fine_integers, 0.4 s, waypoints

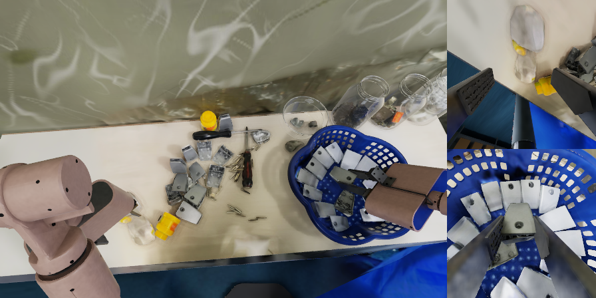R 558 -154 53, 45 45 -77, 72 -70 2, 40. L 432 423 103, 3 0 -100, 68 -74 2, 82. Camera 376 173 667, 40 2 -91, 1 -100 -1
55766,-15399,5262,-25235,-10730,-9159,3965,43169,42306,10280,29150,11388,484,8200

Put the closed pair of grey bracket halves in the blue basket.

55761,-16481,4592,-25214,-10597,-9229,2012,43169,42306,10280,29140,11379,472,8200
